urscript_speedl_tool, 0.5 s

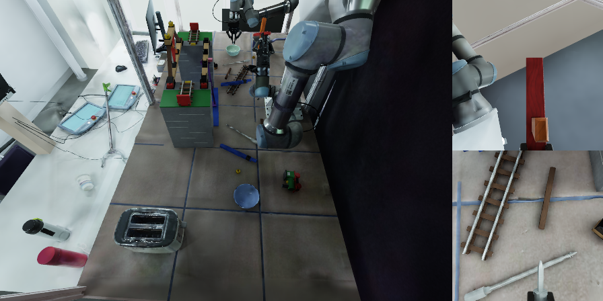R 72 823 1683, -1 99 -15, -99 1 10, 14. L 213 512 1116, 1 -66 75, -92 -31 -26, 20. Camera 1019, 1 82 57, 100 -1 0

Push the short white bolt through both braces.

speedl(in_tool([0.128, 0.043, -0.015, -0.13, 0.16, -0.41]), a=5) # right
rq_move(255) # right
speedl(in_tool([0.000, 0.000, 0.000, 0.00, 0.00, 0.00]), a=5) # left
rq_move(255) # left
